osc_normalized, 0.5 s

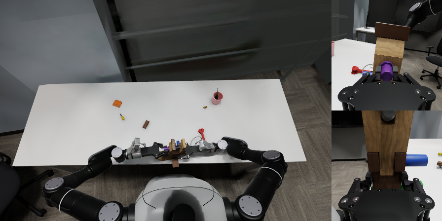R 304 -32 74, -7 100 0, 100 7 -2, 48. L 301 40 163, 8 -100 0, -98 -8 16, 17. Camera 59 29 1159, 43 0 -90, -5 -100 -2

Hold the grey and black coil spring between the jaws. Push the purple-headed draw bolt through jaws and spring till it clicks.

[-0.002, 0.002, 0.000, 0.000, 0.000, 0.000, 0.85, 0.002, -0.004, 0.001, 0.000, 0.000, 0.000, 0.00]
